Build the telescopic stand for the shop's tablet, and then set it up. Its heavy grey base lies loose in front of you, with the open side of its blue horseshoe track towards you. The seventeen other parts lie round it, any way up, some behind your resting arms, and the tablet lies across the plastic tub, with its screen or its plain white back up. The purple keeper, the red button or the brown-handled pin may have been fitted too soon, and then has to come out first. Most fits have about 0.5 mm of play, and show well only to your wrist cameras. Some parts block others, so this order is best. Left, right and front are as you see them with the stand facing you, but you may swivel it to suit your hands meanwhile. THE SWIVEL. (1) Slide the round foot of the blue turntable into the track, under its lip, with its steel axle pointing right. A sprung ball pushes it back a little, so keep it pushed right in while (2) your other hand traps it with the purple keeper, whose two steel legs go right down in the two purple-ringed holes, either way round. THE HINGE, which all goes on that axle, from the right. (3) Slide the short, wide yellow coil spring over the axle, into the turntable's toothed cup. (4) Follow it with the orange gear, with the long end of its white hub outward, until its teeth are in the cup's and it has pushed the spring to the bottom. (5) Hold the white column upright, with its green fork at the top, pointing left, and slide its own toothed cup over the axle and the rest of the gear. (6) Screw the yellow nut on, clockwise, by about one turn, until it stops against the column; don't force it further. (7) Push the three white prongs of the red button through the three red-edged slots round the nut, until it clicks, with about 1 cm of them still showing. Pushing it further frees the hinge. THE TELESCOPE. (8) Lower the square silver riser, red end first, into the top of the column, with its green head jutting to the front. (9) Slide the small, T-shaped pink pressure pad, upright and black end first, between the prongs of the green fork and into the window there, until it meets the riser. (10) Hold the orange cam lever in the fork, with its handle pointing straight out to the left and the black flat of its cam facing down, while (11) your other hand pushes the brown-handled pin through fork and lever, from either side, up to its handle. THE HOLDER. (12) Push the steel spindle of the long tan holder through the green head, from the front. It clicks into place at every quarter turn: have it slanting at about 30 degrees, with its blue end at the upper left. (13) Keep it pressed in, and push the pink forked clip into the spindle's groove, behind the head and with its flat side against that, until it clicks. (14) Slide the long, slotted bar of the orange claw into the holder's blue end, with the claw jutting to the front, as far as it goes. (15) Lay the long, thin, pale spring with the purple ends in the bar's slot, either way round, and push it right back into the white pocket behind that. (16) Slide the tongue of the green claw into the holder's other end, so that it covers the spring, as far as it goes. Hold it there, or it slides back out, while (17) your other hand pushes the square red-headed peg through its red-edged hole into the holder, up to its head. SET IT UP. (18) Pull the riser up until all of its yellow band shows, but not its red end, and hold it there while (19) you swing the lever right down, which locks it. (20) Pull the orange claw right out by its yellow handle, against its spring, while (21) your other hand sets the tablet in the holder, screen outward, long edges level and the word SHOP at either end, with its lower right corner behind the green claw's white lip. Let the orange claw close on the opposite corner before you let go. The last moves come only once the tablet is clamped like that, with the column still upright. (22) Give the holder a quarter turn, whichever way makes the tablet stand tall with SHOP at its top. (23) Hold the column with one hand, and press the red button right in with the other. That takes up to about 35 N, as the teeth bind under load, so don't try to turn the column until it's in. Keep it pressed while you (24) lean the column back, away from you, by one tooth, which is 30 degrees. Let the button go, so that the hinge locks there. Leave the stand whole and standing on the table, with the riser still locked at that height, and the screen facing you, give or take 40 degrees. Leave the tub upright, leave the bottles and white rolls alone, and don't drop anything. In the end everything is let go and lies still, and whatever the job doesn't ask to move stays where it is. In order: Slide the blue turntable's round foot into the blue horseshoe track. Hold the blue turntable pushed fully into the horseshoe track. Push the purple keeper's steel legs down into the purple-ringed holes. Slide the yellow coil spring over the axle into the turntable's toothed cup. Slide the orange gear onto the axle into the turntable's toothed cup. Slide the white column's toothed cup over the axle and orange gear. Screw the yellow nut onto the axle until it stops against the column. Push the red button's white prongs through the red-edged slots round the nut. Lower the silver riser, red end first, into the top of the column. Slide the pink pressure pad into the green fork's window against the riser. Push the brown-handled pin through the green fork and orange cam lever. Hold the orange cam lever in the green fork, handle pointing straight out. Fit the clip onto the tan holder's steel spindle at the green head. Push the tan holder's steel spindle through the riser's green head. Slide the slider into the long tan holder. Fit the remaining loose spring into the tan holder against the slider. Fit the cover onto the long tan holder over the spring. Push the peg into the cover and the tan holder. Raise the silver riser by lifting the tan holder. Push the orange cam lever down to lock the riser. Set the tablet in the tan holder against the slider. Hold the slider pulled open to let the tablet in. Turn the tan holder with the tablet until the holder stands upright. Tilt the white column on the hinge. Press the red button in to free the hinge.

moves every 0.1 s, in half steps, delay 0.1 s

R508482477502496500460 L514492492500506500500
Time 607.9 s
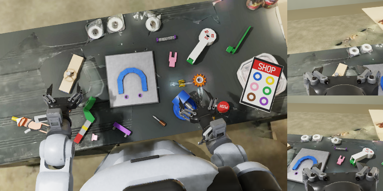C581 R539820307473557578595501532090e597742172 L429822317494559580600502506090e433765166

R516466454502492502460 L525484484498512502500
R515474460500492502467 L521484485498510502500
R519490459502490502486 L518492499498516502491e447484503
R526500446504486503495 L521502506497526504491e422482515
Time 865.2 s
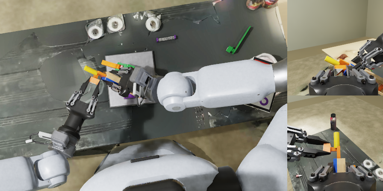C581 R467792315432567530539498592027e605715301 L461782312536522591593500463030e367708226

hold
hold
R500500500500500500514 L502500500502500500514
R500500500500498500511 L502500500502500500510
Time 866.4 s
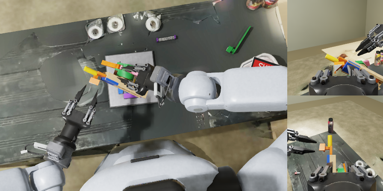C581 R480779316430564533538494592031e619705290 L458781304537522590593501462039e366705218

R527484553516496501500 L498498502e500504490
R533488567518496501500 L498498502e500504488
R522494538510498500500 L497498504
R525518535505500495500 L497498504
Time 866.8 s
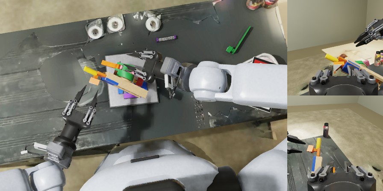C581 R486775327429558539536483592030e624702285 L459781304537522590593500462039e366705217

R525534541507496493500 L498498502
R533542556510496491500
R523528534505498495500
R522534528501498494500 L497498504
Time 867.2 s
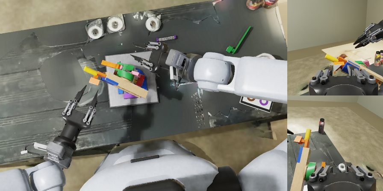C581 R490780335430559540533477592030e624702285 L459781304537522590593500462039e366705216

R523546530501496492500 L497498504
R530558540504496489500
R519540521501498492500
R519544518499498492500
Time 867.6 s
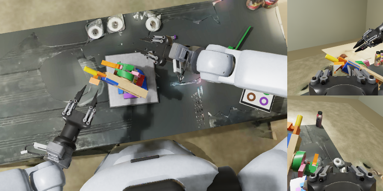C581 R494788342432562540530473592030e623702287 L458781304537522590593501462039e366705216

R523554520500496490500
R532568528502496488500
R519544518501498492500e493516505
R520546514499498492500e493518505
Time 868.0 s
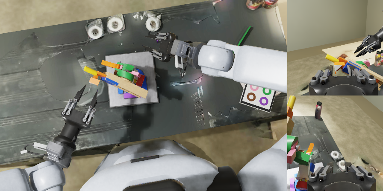C581 R500799347436566539526470592030e620704289 L458781304536522591593501463039e366705216

R523552518500494490500
R532566526500496488500
R522544514499498492500
R521546510500496490500
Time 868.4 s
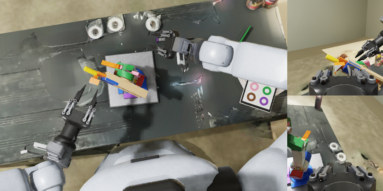C581 R504807351439569539522468592030e619706291 L458781304536522591593501463039e366705216

R524556514500494488500 Le500504490
R533568518498496486500 Le500504490
R525546510499498492500
R523544510499496492500e491518505
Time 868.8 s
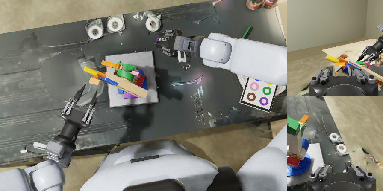C581 R509818355444574537517466593030e615709293 L458780305536522591593501463039e366705215

R529558511500494488500
R535566520500494486500
R523542510500496490500
R525544508500496490500
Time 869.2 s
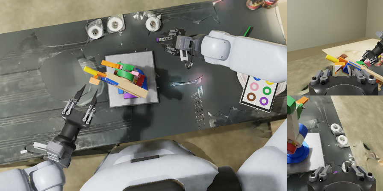C581 R515827358449578536511465593030e612712296 L458780304536522591593501463039e366705215

R529556511500494486500
R540568515499494484500
R525544508500496490500
R527544511500494488500
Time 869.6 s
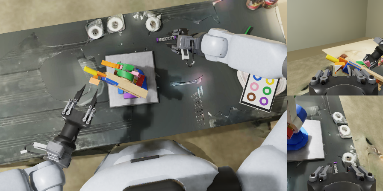C581 R520836361454581535505463593030e609714298 L458781304536522591593501463039e366705215

R530554513500492486500
R540564517501492482500e474528510
R531544509500494488500e487522504
R524540512500494490500
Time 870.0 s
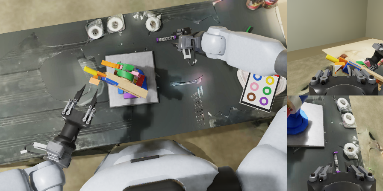C581 R527847364461586533496463593030e604718300 L458781304536522591593501463039e366705215

R525544519502492488500
R528548515500492486500
R529542509500494488500
R515524507501496492500
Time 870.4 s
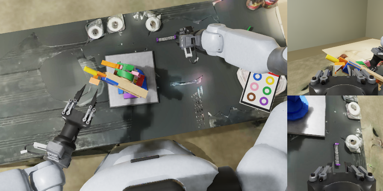C581 R531854369466588533489462592030e600721302 L458781304536522591593501463039e366706215

R506524501
R500524502 Le500504490
R500526502498498498500 Le500504490
R501520504
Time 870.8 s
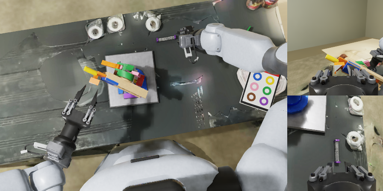C581 R532858370467588533488461591030e597723303 L458781304536522591593501463039e366706214

R500518502499498496500
R500518500
R498518498
R500520498
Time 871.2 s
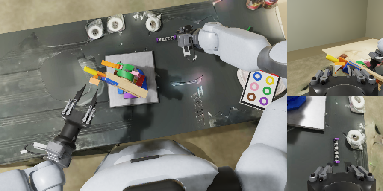C581 R532861371468589533486462591030e594725304 L458781304536522591593501463039e366706214

R500514498
R501506496
R499502496
R499502494
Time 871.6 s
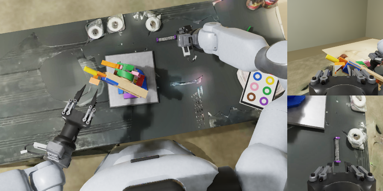C581 R532862372468589532486462591030e592727304 L458781304536522591593501463039e366706214

R499504494
R499504494
R499502496
R499502494
R499502494
R499502496
R499502496
R499504494
R499504494
R499502496
R490520500
R481532503
R478534500
R485528504
R491524505
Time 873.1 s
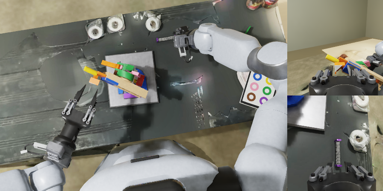C581 R528868373468589532486462591030e588731305 L458781304536522591593501463039e366706214

R493520503500502498500
R496514501
R492512499
R494514501
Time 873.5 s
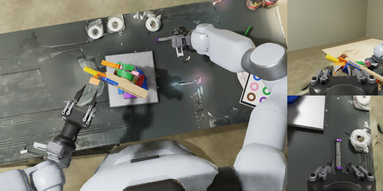C581 R528871374470589533486462591030e584733305 L458781304536522591593501463039e366706214

R492516501
R494516501
R496512499
R496506497498500502470
